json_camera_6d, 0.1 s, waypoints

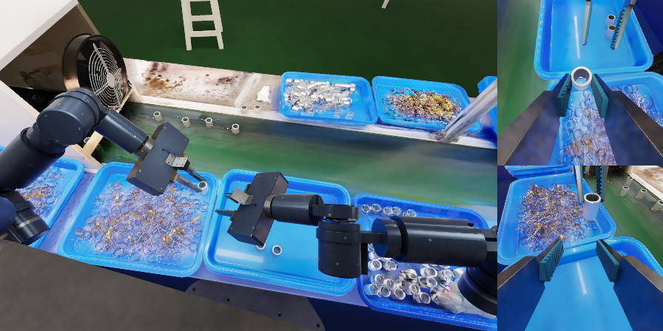R -62 100 614, -70 7 71, 41 -77 49, 42. L -133 49 628, 62 54 57, -24 82 -52, 24. Base. Head 14 57. Camera 676, 1 -53 -85
{"right": {"position": [-0.062, 0.100, 0.614], "rotation": [-0.582, -0.633, -0.511, 0.411, -0.771, 0.486], "gripper": 0.042}, "left": {"position": [-0.133, 0.049, 0.628], "rotation": [0.748, -0.181, -0.638, -0.245, 0.819, -0.519], "gripper": 0.024}, "base": [0.000, 0.000, 0.000], "head": [0.249, 1.000]}

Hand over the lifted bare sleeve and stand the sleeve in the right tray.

{"right": {"position": [-0.061, 0.099, 0.614], "rotation": [-0.582, -0.631, -0.513, 0.412, -0.772, 0.484], "gripper": 0.042}, "left": {"position": [-0.107, 0.067, 0.611], "rotation": [0.712, -0.089, -0.697, -0.388, 0.777, -0.495], "gripper": 0.019}, "base": [0.000, 0.000, -0.002], "head": [0.247, 0.988]}
